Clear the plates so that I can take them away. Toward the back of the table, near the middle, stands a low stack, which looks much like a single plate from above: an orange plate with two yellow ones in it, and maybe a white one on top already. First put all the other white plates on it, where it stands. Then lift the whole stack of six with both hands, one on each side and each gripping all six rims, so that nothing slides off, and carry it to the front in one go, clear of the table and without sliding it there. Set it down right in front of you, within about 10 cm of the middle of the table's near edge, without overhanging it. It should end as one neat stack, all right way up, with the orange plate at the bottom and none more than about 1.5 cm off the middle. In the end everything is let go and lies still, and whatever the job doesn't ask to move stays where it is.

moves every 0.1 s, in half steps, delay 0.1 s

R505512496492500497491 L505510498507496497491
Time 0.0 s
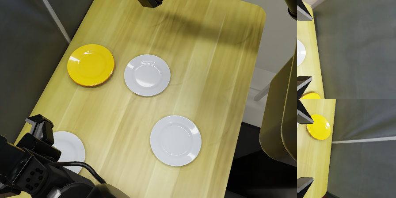C569 R490617369420557518522500598107e603612341 L429618271428558538547500589107e530616217

R507522492483498497491 L511522495516490493491
R510526493480500496483 L514530492519488489483
R512528497480500494488 L514530492518488487488e535504504
R513532490475500494481e497500503 L515534489523486487481e540502502
R514536492473500493486e500500504 L514542483527484486486
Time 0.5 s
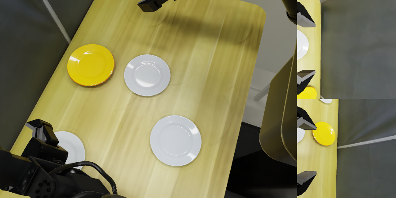C569 R492623364422562505519518596085e601613338 L432623270428556541537482591086e538617220

R520542500472500491480 L522548486529482482479
R516542493468500492486 L520546486529480482486
R516542491468500492482 L520546486529482482481e547494496
R516542491468500492488e495502509 L521548484529482482487e542492477
R516540491468500492484e501500517 L522552481527482481483
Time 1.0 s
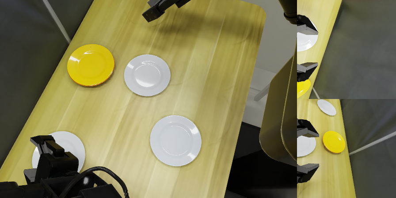C569 R496635360427566482520545587054e600613338 L437634267430554546517450585054e551616222

R519544498469500490489 L523552483527482481489
R516544493469498490486 L520548486529480482486e538488478
R516544493470500492490 L521550484529482482491e536488477
R518544492470500492488 L525552487527484481488
R518542487468498492492e509494529 L523548487528482483492
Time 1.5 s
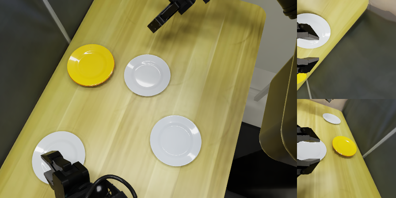C569 R500645357432564465523565573036e600613343 L441644264430552549497430571037e559614219

R517544490467498491491 L521546488529482482490e528488485
R518546487469498490494 L526550488529484482494e524488480
R516540486468498492494e509490540 L523550487528484483493
R514538487470498492500e515486548 L524546489526484484500
R516532493483498492500 L515528493517488490500e511492482
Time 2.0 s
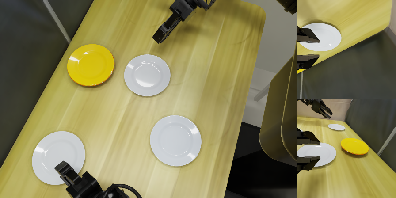C569 R504655354436555446527581552025e601611350 L446654261429548551477415548025e565612217

R512524492487498495500 L513526494513492490500e506492473
R509522491485498496500 L513524499514494492500
R508522494484498494500e509486540 L512524497512492492500
R503514497489498496500e515482544 L510516498508494494500e501494473
R510518498494498496500 L507514497506496495500e497492460
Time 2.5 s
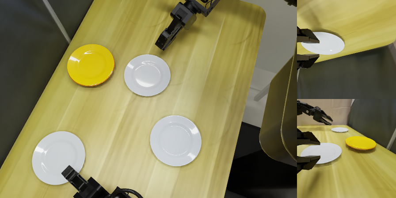C569 R506659353439550439529586542025e603609357 L448659260428547551468412535025e567611214

R510514493492500497500 L511516500506498495500
R508514494491500495500 L510516502508496494500
R506514495490498498500e508482538 L508516499508496494500e497494473
R503510497490498498500e510478546 L507514497509494496500e492490464
R512516497496498495500 L509514500
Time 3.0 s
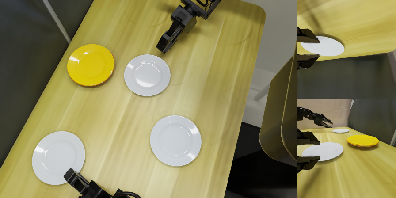C569 R507662352440546435530589535025e604606363 L449662259427546551464411528025e566609208

R506508495 L508508503
Le495498489
Le495498489
L503502503
L502502504
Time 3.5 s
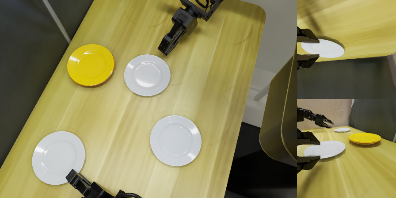C569 R508663351440546434531589534025e605605365 L450663259428546552463411527025e566608205

hold
hold
hold
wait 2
R504512494 L502512505
R506524489 L507524510501500497500
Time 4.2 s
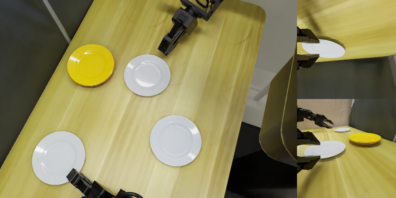C569 R508664351440546434531589535025e605605365 L450664260428546552463411527025e565609205

R502528486 L502530510e479500479
R497524488e495496513 L495524509e472498471
R494516492e496496515 L497518508
R494508492 L493510510
R491504491 L488504508
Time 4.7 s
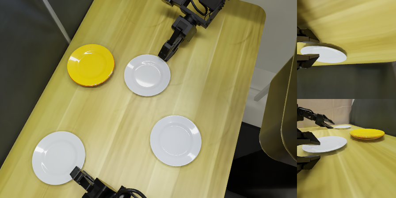C569 R508669349441547434531589535025e604605366 L450669262428547552462412527025e561609202

R490502492 L486502508e477500482
R489502490 L488502508e475498478
R489502490 L492502510
R491502491 L493500510
R496502495 L495500504
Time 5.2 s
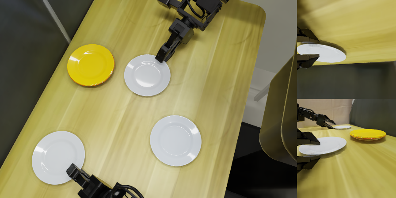C569 R505669346441546434531589535024e603606365 L447669264428546552462411527025e557609200

R498500496 Le492498493
Le494498492
hold
hold
hold
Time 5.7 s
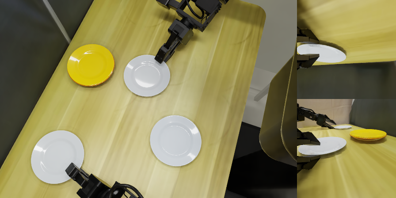C569 R505669346441546434531589535024e603606365 L447669264428546552462411527024e556609200

hold
hold
R500500500499500498476 L500500500500502500476
R500502500499500498476 L500500500500500500476
R496498502498500501486 L499500498500500500486
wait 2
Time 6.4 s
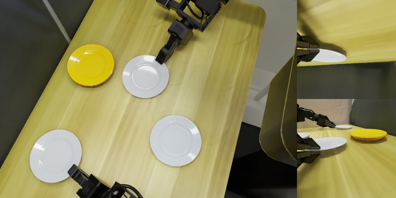C569 R505669346441546434531589534004e603606365 L447669264428547552462411527004e556609199

hold
R501480502495500504497 L500478500505500506498
R500460500489500509497 L500456500510500513498
R501450502486500513498 L506448528511506515498
R503450501486500513498 L509452555509512516499
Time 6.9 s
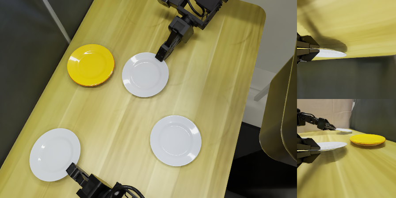C569 R505663346438538431526592528002e604605366 L447663266426539555469408523002e557609199

R503470501493500508499 L513470573507516510499
R502492499 L513488578503518503499e474510505
L513494578503518501499e468510508
Re504492514 L507496550501512502499
Re504490514 L507496550500510500499
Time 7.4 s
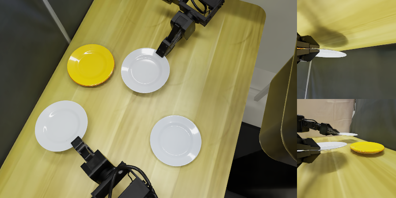C569 R505659346437534430522594525002e605605366 L450659283433533566476406523002e553610201

L511498563500514500499
L513494578503518501499
L506496552503512501499
L506494552503510501499
L512496565501514502499
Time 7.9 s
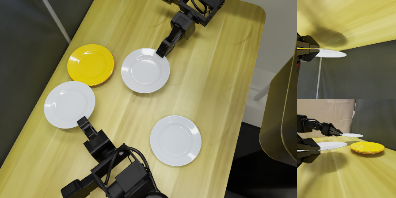C569 R505659346437534430523594525002e605604368 L453659296441534573479406526002e547613205

L513494578503516501499e461510520
L506494552503510501499e467506509
L508496551501512502499
L512498560501514502499
L511494568501514502499
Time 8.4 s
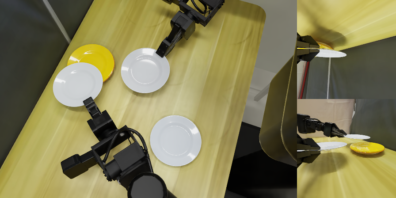C569 R505659346437534430523594525002e605604368 L456659312450533580483405527002e541615209

L509494553500512500499
L506494541503510501499
L503496536503508501499
L506496532500506500499e474500505
L503496527500504500499e474498501
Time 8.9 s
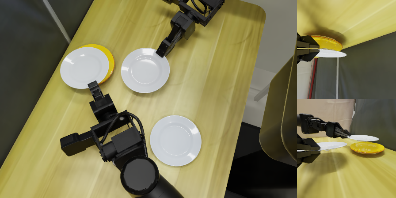C569 R505659346437534430523594525002e605604368 L457658323457532584484405528002e535616214

L505498520501506502499
L503498516
L501498513
L502496514500504500499
L503496516e481498502
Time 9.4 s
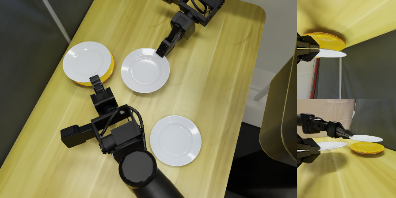C569 R505659346437534430523594525002e605604368 L459659326460532586486405529002e532616215

L499496513
L501498508
hold
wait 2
L498516505
L497534508501502502499
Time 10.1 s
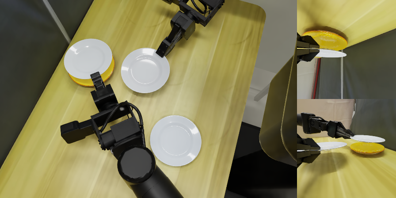C569 R505659346437534430523594525002e605604368 L458659328460532586486405529002e530616216

L500538504
L499532503
L500512504497500499514
L501494506497500497509
L499488507483500492510e484496494
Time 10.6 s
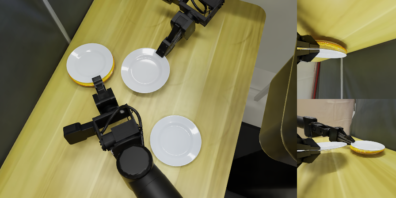C569 R505659346437534430523594525002e605604368 L458665329461534586486406531011e527616218

L497492508472500486500e477496497
L497488508468502488500
L498492505467502486500
L503490497483500492500
L507488486
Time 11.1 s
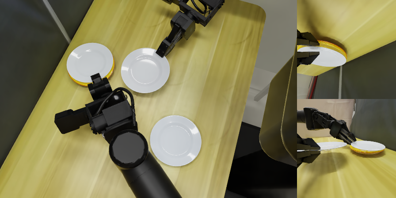C569 R505659346437534430523594525002e605604368 L458664330467558574476419553014e525615217

L520496462503500501507
L525494449503500501507
L536486444500500500506
L542476446
L536478458
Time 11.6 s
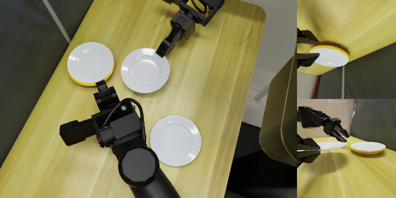C569 R505659346437534430523594525002e604604368 L465660319466557575477418552021e530614208

R480498505 L536480458
R460498509500504500499 L539474454
R438496513 L525486469
R428496511498506501499 L508498488
R437494511
